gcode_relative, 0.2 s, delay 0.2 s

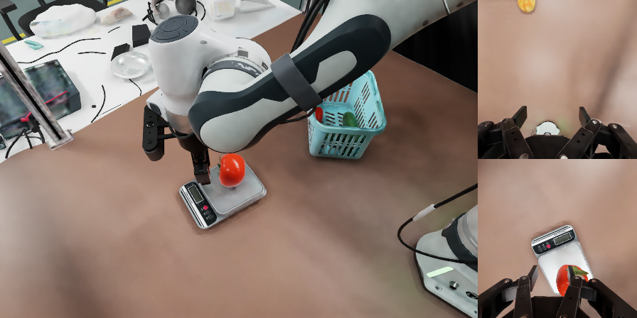R 496 -202 163, -3 -4 -100, 83 -56 0, 54. L 496 547 479, -10 -2 -99, 19 -98 0, 88. Camera 149 2 739, 45 -40 -80, -66 -75 0

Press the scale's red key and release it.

T1 G91 G1 X0.4 Y-1.3 Z-31.3 A-0.2 B0.4 C0.2 S0.3
